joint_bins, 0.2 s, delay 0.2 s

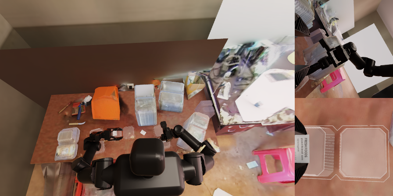R joints -19 -38 44 -97 -109 61 -64, 288 -152 84, 1 10 -100, 20 -98 -9, 49. L joints -7 45 -31 -65 47 -66 -84, 308 203 304, 0 -100 1, -87 -1 -49, 52. Camera -36 -8 1497, 49 -1 -87, -5 -100 -2

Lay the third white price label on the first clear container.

127 131 130 131 128 126 122 114 128 128 127 128 129 128 127 139
